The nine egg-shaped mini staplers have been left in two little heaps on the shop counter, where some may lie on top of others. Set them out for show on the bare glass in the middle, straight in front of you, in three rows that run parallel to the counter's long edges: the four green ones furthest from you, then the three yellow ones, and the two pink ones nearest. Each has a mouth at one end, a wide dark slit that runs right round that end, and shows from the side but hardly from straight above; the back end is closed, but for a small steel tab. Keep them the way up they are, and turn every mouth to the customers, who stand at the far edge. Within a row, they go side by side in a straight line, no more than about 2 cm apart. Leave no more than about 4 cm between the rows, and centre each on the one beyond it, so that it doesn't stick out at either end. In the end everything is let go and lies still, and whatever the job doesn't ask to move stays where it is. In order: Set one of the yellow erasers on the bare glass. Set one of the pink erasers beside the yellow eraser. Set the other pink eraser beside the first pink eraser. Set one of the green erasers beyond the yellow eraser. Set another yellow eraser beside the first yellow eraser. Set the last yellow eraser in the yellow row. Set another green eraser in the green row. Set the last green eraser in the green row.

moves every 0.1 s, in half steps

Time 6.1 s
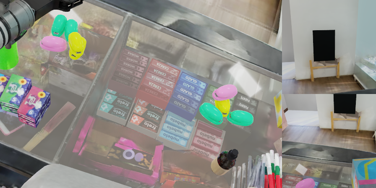C558 R610642328503560580600502494062e605636232 L490639394545526585588500453062e442657292

R494504506492492488494 L501506497495504515488
R488508515485484476494 L502510493490506531488
R485504522483480470500 L504506492490510537493
R483506525481480471500 L507506491488512538500e462440585
R482506527481478471500 L506510492487512536500e469434581
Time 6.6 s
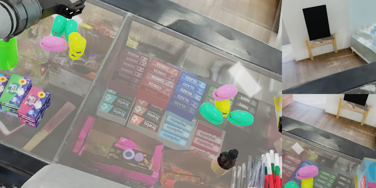C558 R605645332505570571597481511057e609628240 L492644391542548578582517446051e438648307

R482504527482478472500 L499506496490512537500
R482504527483478474500 L502510493487514534500
R482504527483476474500 L506510492487516534500
R482506527483476474500 L504510492486516532500
R482506527481476475500 L505508490486518532500
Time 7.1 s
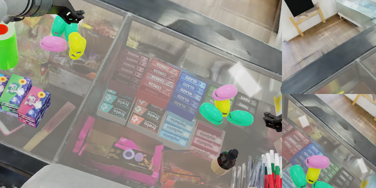C558 R600649338509580559585463537057e610618253 L493648388534569564566532432051e439633321

R480506526481476477500 L505510490483520531500
R480502528482476479500 L506510492483520529500
R480504528480474479500 L504510492483518529500
R480504528480474479500 L505510490482520527500
R478506527481474481500 L507510489481522526500
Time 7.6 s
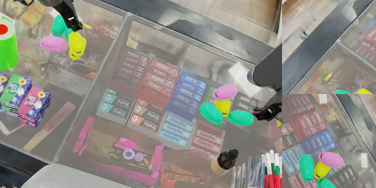C558 R595651344513588546565458563057e605608267 L494652385523586546541534415051e445618329

R476506528481472483500 L505510490481522526500e521436518
R474508528480472484500 L507510489481522524500e524434515
R474508528480472486500 L506506494482522521500
R474508528478470486500 L506508492479522520500
R476508528481474488500 L507508489479520518500
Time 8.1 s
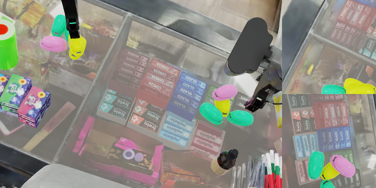C558 R590655351516594531539465585057e595600279 L495656382511596525514523404051e453603332

R479502520489484493500 L506502494487512511500
R484502514490486495500 L507500495490510508500
R486506513489484493500 L505502496488514508500
R484504516490486495500 L507500495490512508500
R488504513490488495500 L507500495492508507500
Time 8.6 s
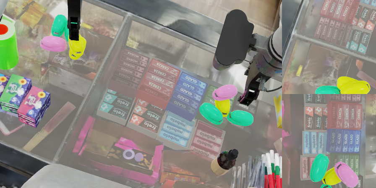C558 R587656354517596524525472593057e586595286 L496657381505599514501514401051e463593330

R491502510495494498500 L506500498493504505500
R489502510492490496500 L504498499499532504500
R493504509487482494500 L504498499503564508500e502498499
R485502512487480494500 L497502499501570510500e504496499
R490500508486456490500 L498500501502582512500
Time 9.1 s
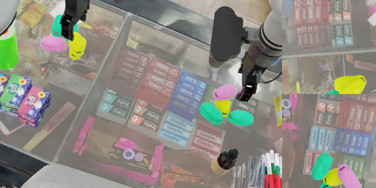C558 R586657356519597517506481598057e576591290 L496657381503599511453512412051e468589328

R493498505487432488500 L504498501504598511500
R496500501487428488500 L504500501504602511500
R500500500485428488500 L500502500502604512500
R503500501491462493500 L497500499501556508500
R497498503499494498500 L500498500501508502500
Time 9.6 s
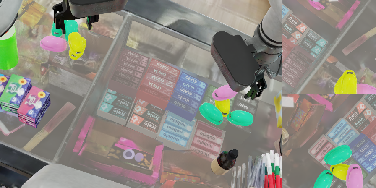C558 R585657356519597517455493589057e572589291 L496657381503599511406506467051e468588328

R496500501e506504498
hold
hold
hold
hold
L504520494497502499493
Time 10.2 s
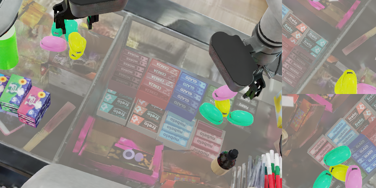C558 R585657356519597517455493589057e572589291 L496658381503599511406506468050e468589328

L507536489497504499493
L504542486496504499500
L501526491
L501520497
L503522501
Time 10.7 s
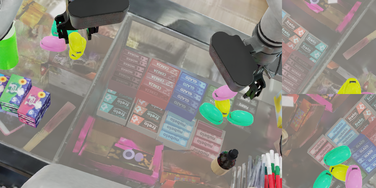C558 R585657356519597517455493589057e572589291 L497664379503599510405506470045e466594329

L501524502
L501520502
L498518501
L498518501
L499516503
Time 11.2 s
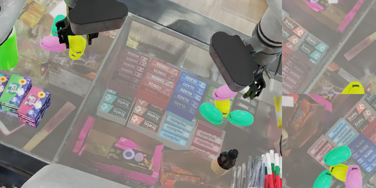C558 R585657356519597517455493589057e572589291 L498668380504599509405506470045e466597330

L499514503
L496510501
L497506499
hold
hold
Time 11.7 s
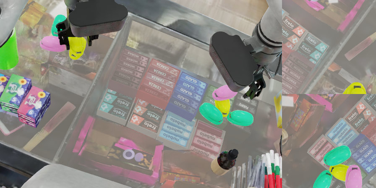C558 R585657356519597517455493589057e573590291 L498670380504599510405507470045e466598330

hold
hold
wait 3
R501526502502498499500 L500500500500500500460
R503554503502496499500 L500500500500500500460
R508562504 L500492500500500500469
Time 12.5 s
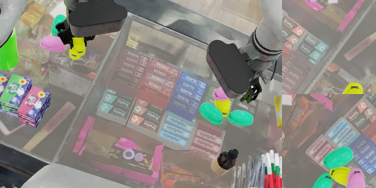C558 R585663357519596519454492588057e576594291 L497670380503600509405506469024e466597329

R506554506 L500484500500500500477
R505536507 L501460502500500500477
R503526503 L501440502500500500477
R501514502 L503456503500454494490
R500508500 L503480503499406490490
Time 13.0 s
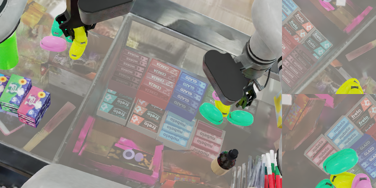C558 R586670358519596518454492588057e576598291 L497662380503600509416508446024e469591328

L501496502497398491490
L503496501499398490490
L504498501498398488490e489512506
L500502500496398489490
L510496492497428492490
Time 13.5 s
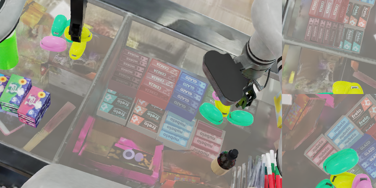C558 R586670358519596518453492588057e576598291 L497662379504599510498510401023e469591328

L526488483499460496490
L537488472499468496490
L544490468499466496490
L548494466499468496490
L549496466499468496490
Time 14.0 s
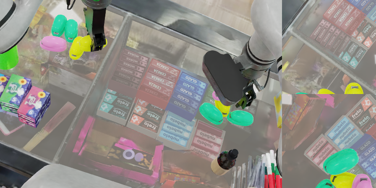C558 R586670358519596518453492588057e576598291 L507660372504599510534508406023e472593327

L549498466499468496490
L549498464499466496490
L549500464499466496490
L549502466499468496490
L547504465499468496490
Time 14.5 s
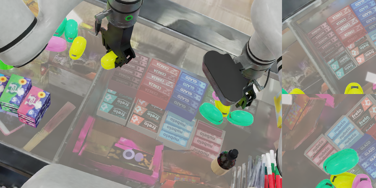C558 R586670358519596518453492588057e576598291 L518660364504599510564505424023e479594324

L547504465499468496490
L547506465499468496490
L546506467499468496490
L531504479499482498490
L524506483502486499490
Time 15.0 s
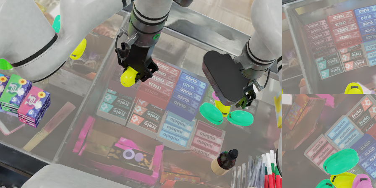C558 R586670358519596518453492588057e576598291 L528662356504599510583502444023e485595320

L524508485501482497490
L526506483499486498490
L521504486499488498490
L514502491499492498490
L513504493499490498490
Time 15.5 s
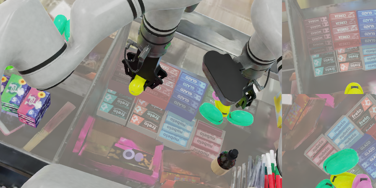C558 R586670358519596518453492588057e576598291 L532663353504599510589501455023e488595318

L513504493499486498490
L514506491499486498490
L514506491499486498490
L512504492499488498490
L507502495
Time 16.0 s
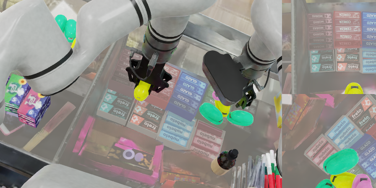C558 R586670358519596518453492588057e576598291 L534665352504599509594500466023e489596316

hold
hold
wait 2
L502516499
L501528497
L499530496
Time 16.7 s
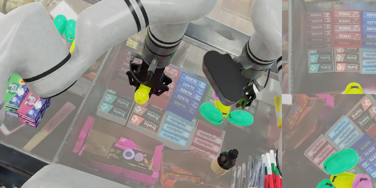C558 R586670358519596518453493588057e576598291 L535668351504599510594499466023e489598317

L499526498
L500522500
L500518500
L500516500
L500512500
